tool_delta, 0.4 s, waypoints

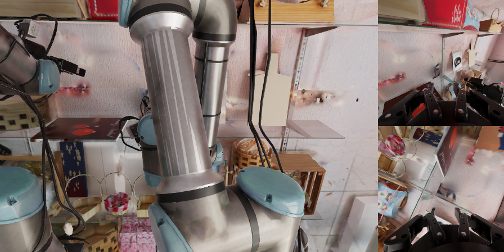R -113 295 825, -10 23 97, -42 -89 16, 57. L -354 134 765, 49 42 76, 84 0 -54, 58. Camera 418, 1 38 93, 100 -2 0

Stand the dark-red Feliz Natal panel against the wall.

R614500507487512517501 L489466395508502496499
